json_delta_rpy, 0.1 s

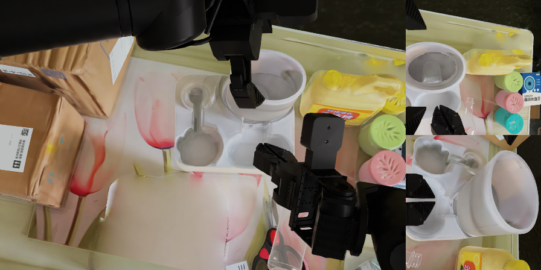R 396 -47 88, 41 40 -82, 32 -91 -28, 5. L 502 -4 199, 5 -34 -94, -99 -13 0, 108. Camera 204 14 958, 22 6 -97, 26 -97 0

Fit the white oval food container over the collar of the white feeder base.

{"right": {"position": {"x": -0.9, "y": 0.3, "z": 0.9}, "rotation": {"roll": 0.2, "pitch": 0.3, "yaw": 0.1}, "grip": 0.30}, "left": {"position": {"x": 0.0, "y": 0.4, "z": 1.0}}}
